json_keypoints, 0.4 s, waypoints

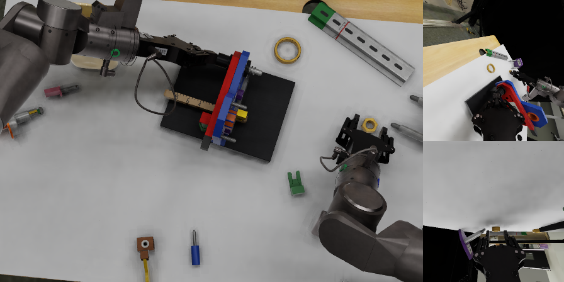R 418 -242 24, 67 -23 -71, 34 94 1, 41. L 495 29 79, 10 -86 -50, -53 -47 71, 0. Camera 149 -7 1087, 20 2 -98, 10 -99 0
{"right": {"points": [337.4, -213.5, 109.0, 407.5, -270.4, 24.2, 428.0, -212.8, 24.5]}, "left": {"points": [482.3, 132.1, 138.8, 489.4, 24.2, 85.7, 499.9, 33.7, 71.6]}}

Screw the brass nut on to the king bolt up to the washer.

{"right": {"points": [344.9, -215.1, 103.6, 420.9, -253.1, 18.3, 427.8, -234.3, 18.4]}, "left": {"points": [482.4, 132.2, 138.6, 489.3, 24.3, 85.6, 499.9, 33.7, 71.5]}}
